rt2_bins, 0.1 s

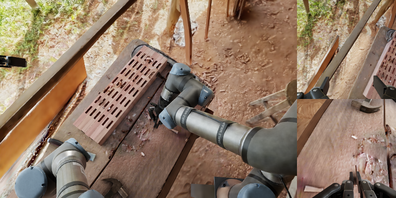R 290 -37 53, -56 25 -79, 28 95 10, 11. L 371 467 413, 45 -1 -89, 2 -100 2, 88. Camera 41 0 1004, 37 1 -93, 7 -100 2

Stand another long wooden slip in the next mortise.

0 128 130 133 131 117 136 254 128 128 128 128 128 128 0
